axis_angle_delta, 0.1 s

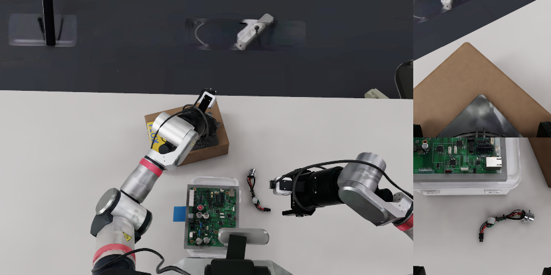R 284 -173 267, 5 50 -86, 100 -3 4, 88. L 569 70 125, 54 -31 -78, -49 -87 0, 87. Camera 59 33 1261, 36 2 -93, 4 -100 -1

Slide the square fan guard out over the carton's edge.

left position: -0.3 0.3 -0.1; rotation: 0.56 0.67 0.49 0.3; gripper: 8.8
